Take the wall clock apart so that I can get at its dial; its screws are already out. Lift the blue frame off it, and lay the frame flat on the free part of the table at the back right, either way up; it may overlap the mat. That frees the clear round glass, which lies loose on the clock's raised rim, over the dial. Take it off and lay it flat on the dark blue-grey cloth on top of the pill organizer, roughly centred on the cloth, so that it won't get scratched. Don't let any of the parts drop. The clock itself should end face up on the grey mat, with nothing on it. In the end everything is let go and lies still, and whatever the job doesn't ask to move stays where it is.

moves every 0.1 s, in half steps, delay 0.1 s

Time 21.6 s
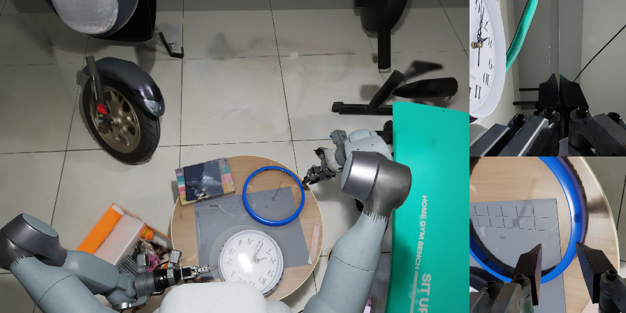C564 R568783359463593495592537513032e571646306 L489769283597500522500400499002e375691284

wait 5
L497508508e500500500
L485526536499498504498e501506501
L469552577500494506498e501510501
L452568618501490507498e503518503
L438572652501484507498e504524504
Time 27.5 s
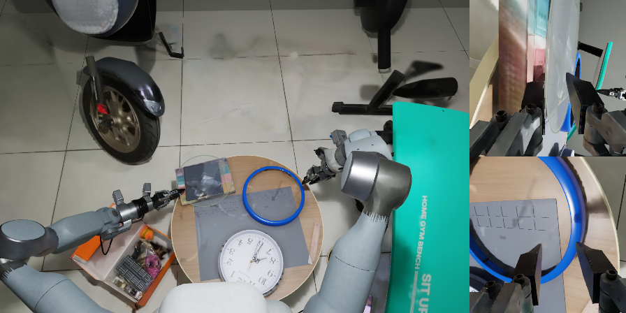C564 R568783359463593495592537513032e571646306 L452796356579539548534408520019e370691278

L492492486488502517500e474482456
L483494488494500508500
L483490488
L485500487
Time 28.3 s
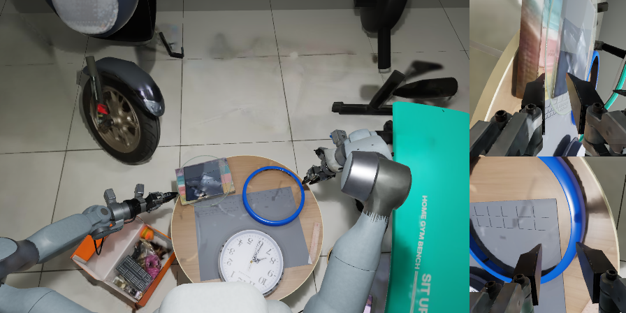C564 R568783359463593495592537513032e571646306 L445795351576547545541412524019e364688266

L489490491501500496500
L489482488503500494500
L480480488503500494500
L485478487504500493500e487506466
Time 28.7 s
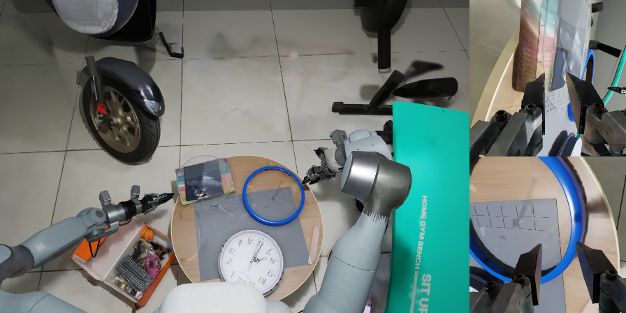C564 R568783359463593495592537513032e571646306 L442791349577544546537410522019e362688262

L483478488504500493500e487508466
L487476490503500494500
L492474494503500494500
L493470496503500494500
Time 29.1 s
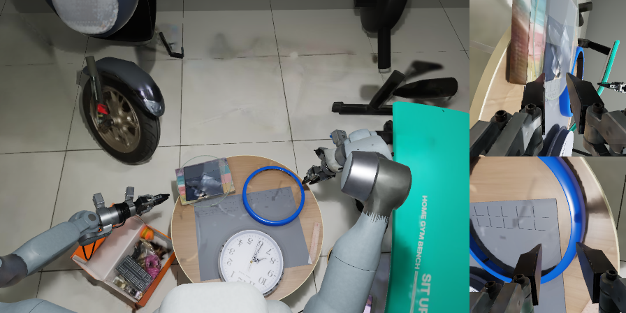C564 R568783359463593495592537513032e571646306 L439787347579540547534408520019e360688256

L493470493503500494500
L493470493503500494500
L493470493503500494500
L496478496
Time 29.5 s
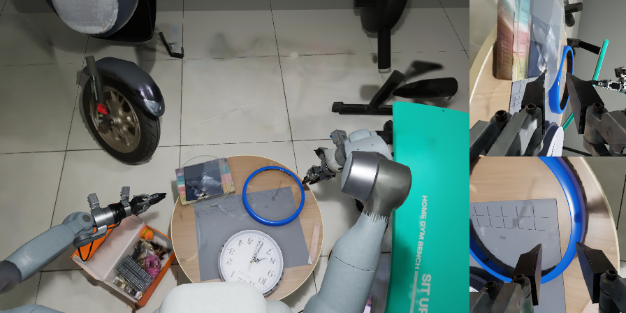C564 R568783359463593495592537513032e571646306 L438782346580536548530407518019e358688252

L500490497
L503498497
hold
hold
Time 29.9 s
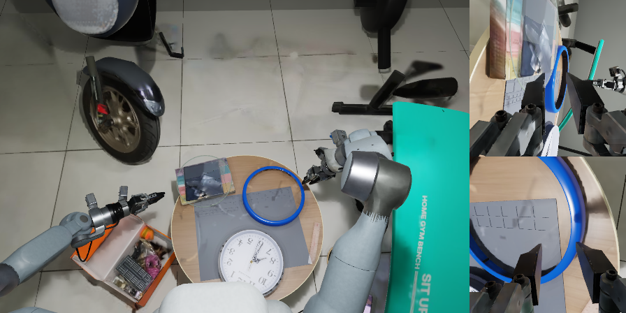C564 R568783359463593495592537513032e571646306 L437779346580534549529406518019e358688250

hold
hold
hold
hold
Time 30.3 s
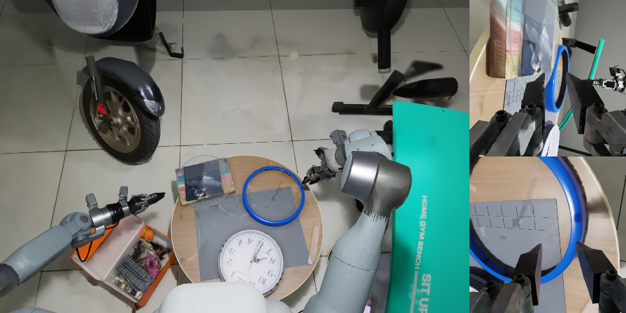C564 R568783359463593495592537513032e571646306 L437780346580534548529406518019e358688250

hold
hold
hold
hold
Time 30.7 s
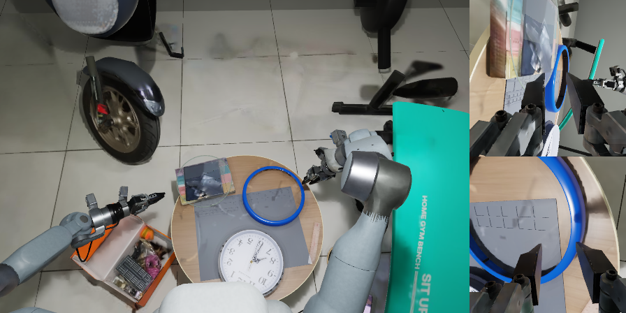C564 R568783359463593495592537513032e571646306 L437780346580534548530406518019e358688250

hold
hold
hold
hold
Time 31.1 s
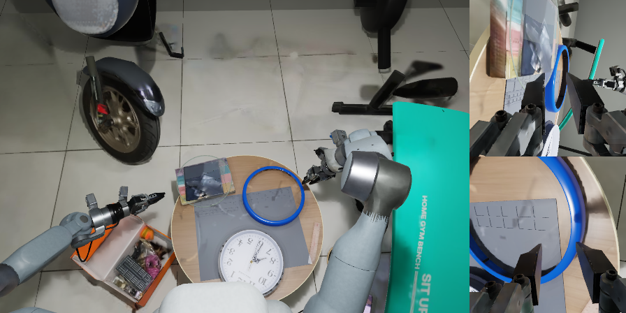C564 R568783359463593495592537513032e571646306 L437780346580534548530406518019e358688250

done
